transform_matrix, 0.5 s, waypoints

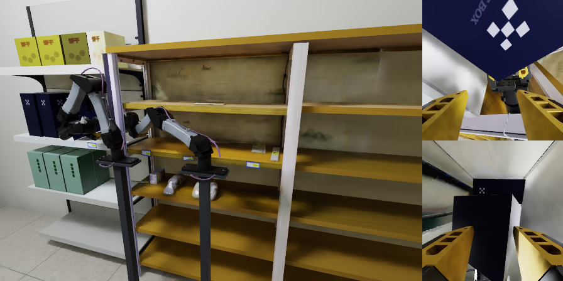R 281 457 120, 35 92 16, 8 14 -99, 59. L 163 465 100, 98 -10 -19, 13 -44 89, 73. Camera -828 -508 359, 92 28 -26, 28 -96 0
right matrix: 0.931 0.081 0.355 0.281 -0.363 0.142 0.921 0.457 0.024 -0.987 0.161 0.120; gripper: 0.059
left matrix: 0.169 0.127 0.977 0.163 0.895 -0.435 -0.098 0.465 0.413 0.891 -0.187 0.100; gripper: 0.073

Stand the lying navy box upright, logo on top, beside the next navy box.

right matrix: 0.940 0.055 0.336 0.275 -0.340 0.168 0.925 0.459 -0.006 -0.984 0.177 0.118; gripper: 0.058
left matrix: 0.138 0.124 0.983 0.160 0.895 -0.440 -0.070 0.463 0.423 0.889 -0.172 0.108; gripper: 0.074
